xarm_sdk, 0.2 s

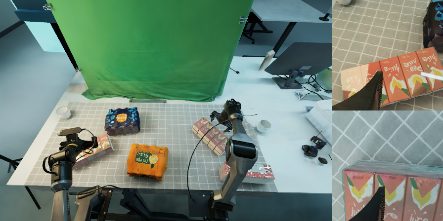R 414 -361 119, 14 -1 -99, -71 -70 -9, 92. L 217 369 210, 66 21 -73, 26 -96 -4, 99. Camera -103 -32 890, 62 0 -78, 4 -100 3
right.set_servo_cartesian([413.9, -361.1, 119.4, -174.6, -6.1, -46.2])
right.set_gripper_position(791)
left.set_servo_cartesian([217.4, 368.8, 209.9, -176.7, -43.4, 13.1])
left.set_gripper_position(850)

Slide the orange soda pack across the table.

right.set_servo_cartesian([415.6, -299.5, 144.1, -171.4, -8.7, -43.6])
right.set_gripper_position(785)
left.set_servo_cartesian([219.5, 387.7, 211.7, -175.0, -37.5, 14.5])
